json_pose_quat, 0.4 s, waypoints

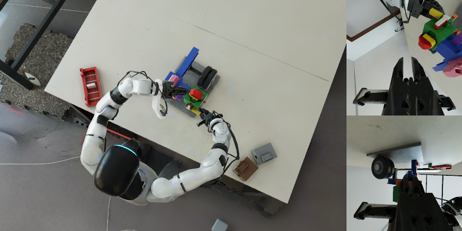R 376 -144 93, 44 68 -58, -84 55 0, 10. L 374 -67 279, 43 -80 -41, 19 52 -83, 20. Camera 27 -169 1398, 21 9 -97, 41 -91 0
{"right": {"position": [0.376, -0.144, 0.093], "rotation": [0.402, -0.424, 0.782, 0.218], "gripper": 0.010}, "left": {"position": [0.374, -0.067, 0.279], "rotation": [0.240, -0.028, 0.840, -0.487], "gripper": 0.020}}

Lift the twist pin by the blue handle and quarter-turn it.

{"right": {"position": [0.372, -0.139, 0.095], "rotation": [0.417, -0.377, 0.805, 0.190], "gripper": 0.000}}
